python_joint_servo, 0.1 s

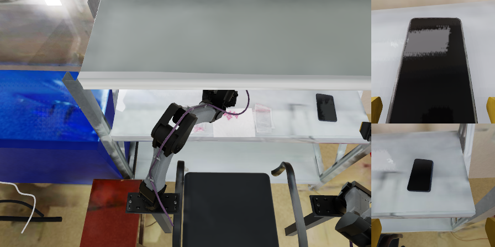R joints -40 40 64 -66 -32 -25, 191 -408 215, 82 0 -58, -2 -100 -3, 93. L joints -37 118 75 7 -26 -17, 474 87 15, 84 -10 -53, -12 -99 -1, 93. Camera -257 191 993, 50 4 -86, 2 -100 -3
right.servo_j([-0.706, 0.701, 1.111, -1.157, -0.560, -0.428])
right.gripper.move(0.093)
left.servo_j([-0.652, 2.061, 1.300, 0.125, -0.449, -0.297])
left.gripper.move(0.093)

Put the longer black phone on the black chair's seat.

left.servo_j([-0.633, 2.083, 1.308, 0.183, -0.415, -0.265])
